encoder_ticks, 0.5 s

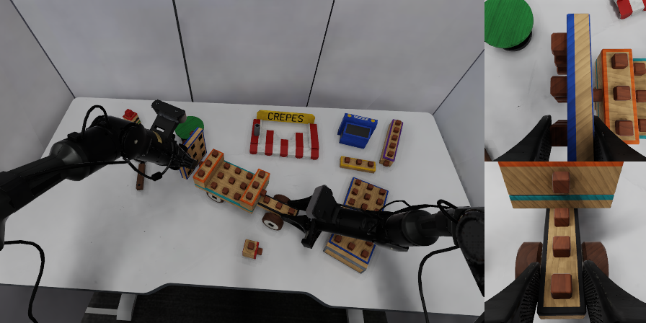R joints 7 112 -35 -69 -52 17, 316 -99 62, 35 80 -49, 92 -40 1, 31. L joints -20 95 -66 -3 34 7, 393 162 152, 46 -20 -87, -40 -92 1, 27. Camera 20 -8 695, 56 4 -83, 7 -100 0
2127,3324,1650,1261,1451,2242,31,1824,3130,1297,2015,2436,2124,27

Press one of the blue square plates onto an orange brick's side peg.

2127,3324,1650,1261,1451,2242,0,1812,3129,1301,2026,2431,2105,0
